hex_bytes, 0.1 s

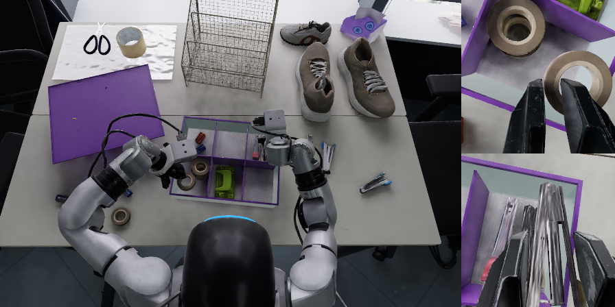R 128 766 393, 5 79 61, 99 -10 4, 30. L -115 765 288, 43 90 4, 30 -11 -95, 10. Camera 851, 1 91 41, 100 -1 0

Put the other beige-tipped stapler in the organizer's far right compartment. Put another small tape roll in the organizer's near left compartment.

7A580A8537EA7A7807FFF7AE7F589180C7DD7FDFFF
